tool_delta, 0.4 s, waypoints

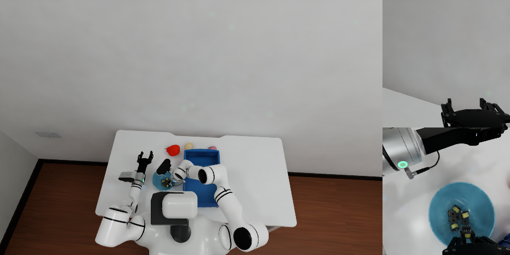R -110 1326 457, -25 96 16, 54 0 84, 14. L -264 1263 610, 15 6 99, 92 -36 -12, 62. Camera 1417, 1 84 54, 100 -1 0

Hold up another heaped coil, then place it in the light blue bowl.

R495495517500499500486
